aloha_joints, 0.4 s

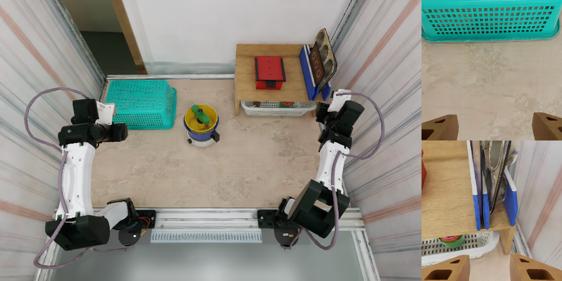R joints -29 70 52 -4 -17 -8, 372 -463 255, 91 -19 -37, -20 -98 2, 25. L joints 9 63 70 -63 6 8, 272 332 236, 56 0 -83, 0 -100 0, 49. Camera -168 -28 960, 48 1 -88, 0 -100 -1
[0.161, 1.096, 1.218, -1.097, 0.102, 0.136, 0.53, -0.514, 1.222, 0.912, -0.078, -0.295, -0.133, 0.27]

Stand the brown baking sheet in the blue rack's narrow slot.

[0.161, 1.096, 1.218, -1.097, 0.102, 0.136, 0.53, -0.467, 1.071, 0.844, -0.179, -0.271, -0.104, 0.27]
